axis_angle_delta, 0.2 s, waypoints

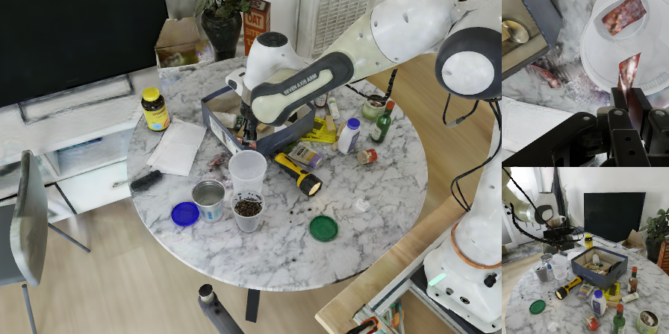R 596 195 228, 12 14 -98, -82 58 -2, 11. Camera -15 657 1091, 48 -38 -79, -62 -79 0

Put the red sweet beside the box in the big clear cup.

position: -1.8 0.2 -1.0; rotation: 0.44 -0.19 0.88 5.1; gripper: 0.0
